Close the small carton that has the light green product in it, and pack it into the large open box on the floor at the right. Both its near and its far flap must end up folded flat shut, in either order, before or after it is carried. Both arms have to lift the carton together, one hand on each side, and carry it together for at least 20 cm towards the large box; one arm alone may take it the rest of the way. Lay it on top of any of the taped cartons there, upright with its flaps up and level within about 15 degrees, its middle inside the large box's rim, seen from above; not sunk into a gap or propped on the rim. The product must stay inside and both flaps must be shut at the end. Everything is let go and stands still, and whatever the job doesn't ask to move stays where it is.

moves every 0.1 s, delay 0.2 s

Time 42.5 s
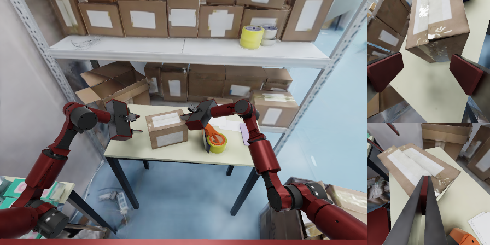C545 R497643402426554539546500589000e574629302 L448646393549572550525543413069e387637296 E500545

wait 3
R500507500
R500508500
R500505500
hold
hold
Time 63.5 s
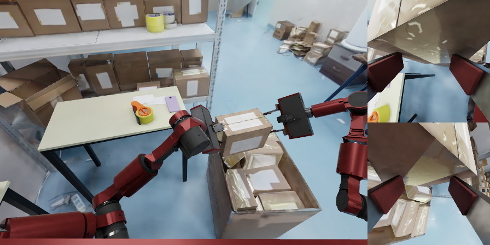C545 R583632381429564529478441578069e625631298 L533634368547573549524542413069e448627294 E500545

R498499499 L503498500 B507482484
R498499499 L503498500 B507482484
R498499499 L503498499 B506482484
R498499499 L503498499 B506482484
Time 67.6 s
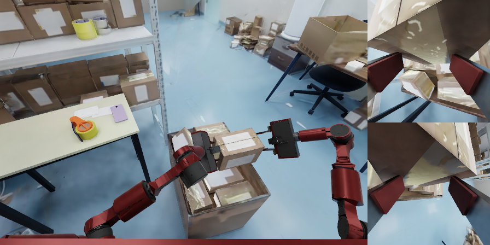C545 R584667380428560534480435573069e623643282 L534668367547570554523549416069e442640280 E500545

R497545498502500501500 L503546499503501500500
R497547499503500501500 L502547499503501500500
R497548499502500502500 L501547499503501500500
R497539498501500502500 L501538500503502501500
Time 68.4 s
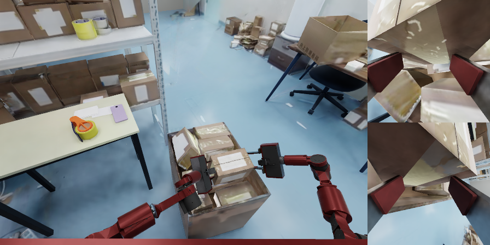C545 R584702379427558537480431569069e620647277 L534703366547567557522554419069e441645271 E500545

R499507500 L503506500
R498506499 L502505500
R498505499 L502505500
R498504500 L502504500
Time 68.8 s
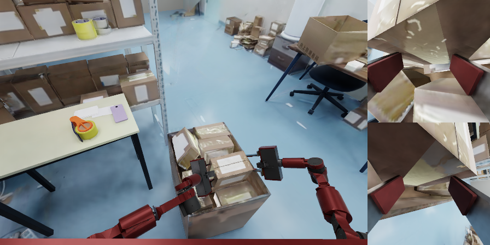C545 R584706379427558537480431569069e621646277 L534707366547567557522554418069e442645271 E500545

R498504500 L503503500
R497503500 L503502500
R497502500e506500499 L502501499
R498500500e506500498 L502500500
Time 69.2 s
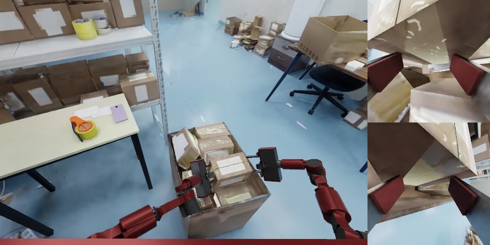C545 R584708379427558537480431569069e621646278 L534710366547567557522554418069e443644271 E500545

L503498500
R498499500 L503497500
R498499500 L503498500
R498498500 L502498500
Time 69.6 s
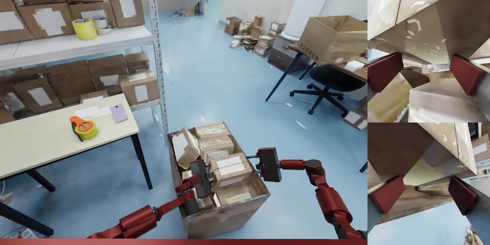C545 R584708379427558537480431569069e623646278 L534710366547567557522554418069e443644271 E500545

R498498500 L502498500
R498499499 L502498499
R498499499 L502498500
R498499500 L503498500
R498499500 L503498500
R498498500 L502498500
R498498499 L502498500
R498499499 L502498499
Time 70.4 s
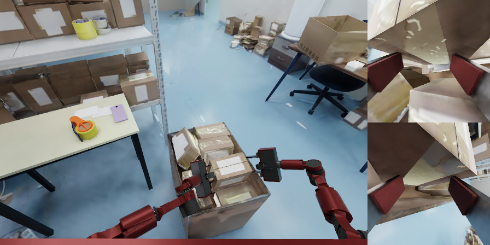C545 R584708379427558537480431569069e623646278 L534710366547567557522554418069e443644271 E500545

R497499500 L502498499
R498499500 L503498500
R498499499 L502498500
R498499499 L502498500
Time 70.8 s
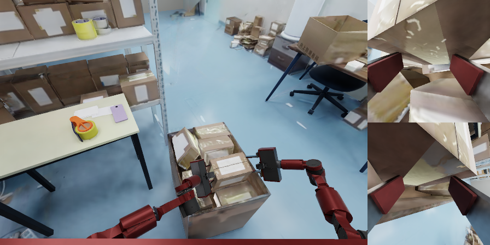C545 R584708379427558537481431569069e623646278 L534710366547567557522554419069e443644271 E500545

R498499499 L502498500
R497499500 L502498500
R500500500500500501505 L500499499501501500504
R502500501500500501505 L498500498
R504501501500500500506 L496501498500501500506
R507502502500500500505 L494501498500501500505
R510492503500500500509 L490492497500500500509
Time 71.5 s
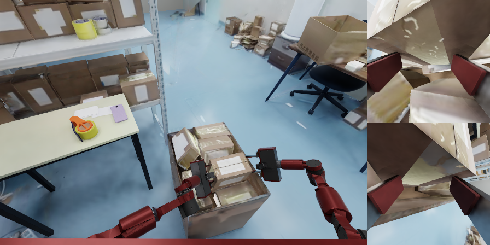C545 R584708380426557537482431570076e623645279 L534709366548567557521554419076e441645270 E500545

R512481503500500500508 L488483496500500500508
R513473504500500500508e517496497 L487474496500500500508
R514467504500500500507e520495497 L486468496500500500507
R516464504 L486466496
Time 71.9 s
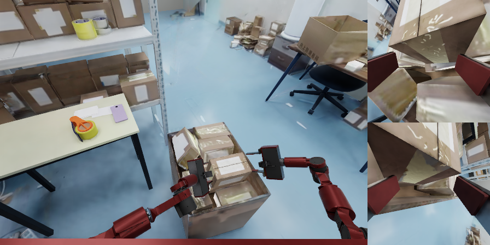C545 R588701381426556537482431570090e626644279 L530701365549566557521555419090e436648268 E500545

R516464504 L486465495
R516463504 L485464495
R516462504 L485464496e499502494
R513469504 L487470497e504501493
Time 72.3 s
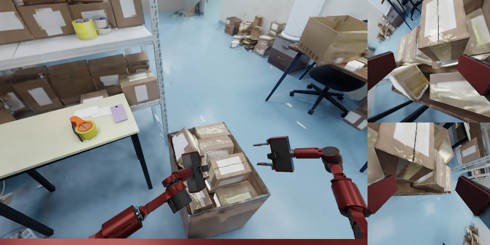C545 R594686382426557536481431570091e633641280 L523685363549566557521555419091e431650267 E500545

R511475503 L491476496
R506487501 L495488498
R502497501 L499498500
hold
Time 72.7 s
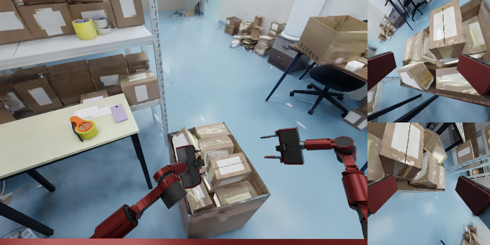C545 R599675384426557537481430569091e637639281 L519674362549565557521555419091e431651266 E500545

hold
hold
hold
hold
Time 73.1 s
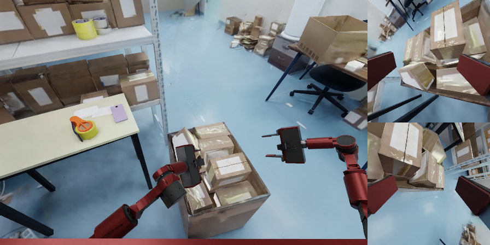C545 R600675384426557537481430569091e637639281 L519675362549566557521555419091e431651266 E500545

hold
hold
hold
hold
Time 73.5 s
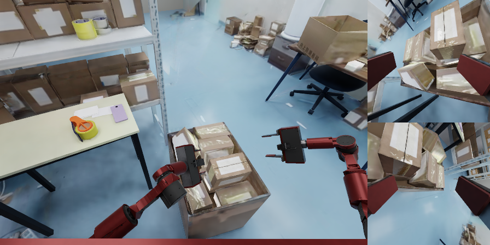C545 R600675384426557537481430569091e637639281 L519675362549566557521555419091e431651266 E500545

hold
hold
hold
hold
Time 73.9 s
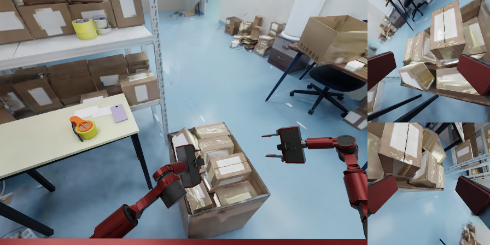C545 R600675384426557537481430569091e637639281 L519675362549566557521555419091e431651266 E500545

done
